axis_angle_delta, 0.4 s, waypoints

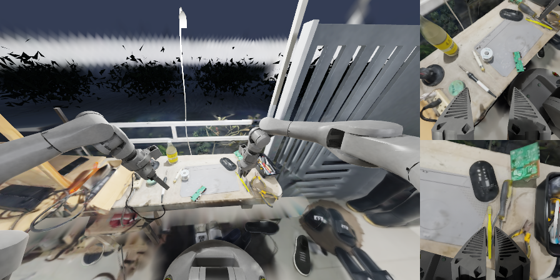R 573 -184 47, 15 5 -99, 31 -95 0, 22. L 458 296 136, 24 -20 -95, -65 -76 0, 119. Base. Camera 45 27 666, 84 1 -54, 1 -100 0

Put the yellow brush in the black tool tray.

right position: -0.6 -0.1 -2.7; rotation: -0.26 0.93 0.26 1.1; gripper: 2.5
left position: 0.0 0.0 0.0; rotation: -0.77 0.60 -0.22 0.1
